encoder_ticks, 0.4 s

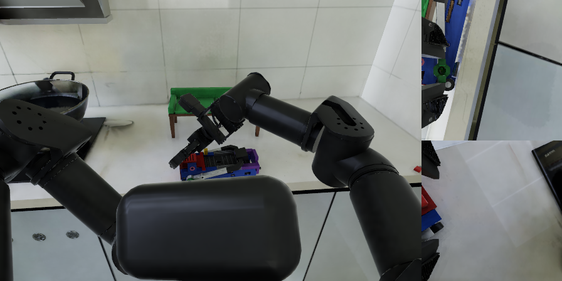R joints -100 -12 89 -55 -80 55 28, 612 73 31, 20 61 -77, 85 -50 -17, 82. L joints -119 19 -143 -137 -58 62 -71, 491 31 32, 87 -9 -48, -3 97 -23, 35. Camera -67 20 562, 83 -7 -55, -8 -100 0
916,1910,3055,1423,1133,2675,2364,82,693,2268,417,493,1391,2754,1240,35

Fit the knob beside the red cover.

916,1910,3055,1423,1133,2675,2364,82,695,2273,421,496,1393,2746,1243,0
